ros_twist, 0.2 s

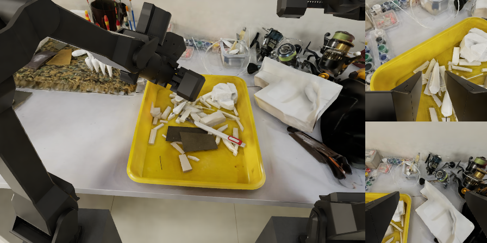R 352 -221 282, 77 2 -63, 2 -100 -1, 86. L 381 39 85, 61 -40 -69, -57 -82 -3, 28. Camera -157 21 498, 69 0 -73, 3 -100 2

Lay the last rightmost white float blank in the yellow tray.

right_twist: {linear: {x: 0.000, y: 0.000, z: 0.000}, angular: {x: 0.00, y: 0.00, z: 0.00}}
right_gripper: {position: 0.086}
left_twist: {linear: {x: 0.058, y: 0.116, z: -0.010}, angular: {x: -0.04, y: -0.27, z: 0.66}}
left_gripper: {position: 0.029}
